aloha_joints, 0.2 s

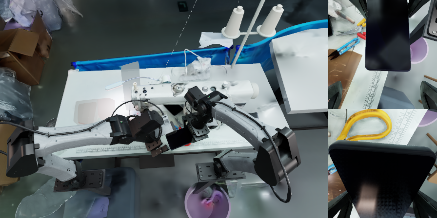R joints 29 70 49 -66 -14 100, 149 -182 106, -7 24 -97, -94 -33 -1, 75. L joints -72 87 61 -31 0 1, 122 -58 138, 17 -53 -83, -95 -30 0, 98. Camera -154 -46 851, 50 -3 -86, -7 -100 0
[-1.254, 1.515, 1.073, -0.536, 0.007, 0.014, 1.00, 0.501, 1.219, 0.862, -1.159, -0.245, 1.745, 0.77]

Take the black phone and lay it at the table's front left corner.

[-1.259, 1.521, 1.104, -0.518, -0.001, 0.003, 1.00, 0.497, 1.207, 0.898, -1.169, -0.245, 1.756, 0.59]
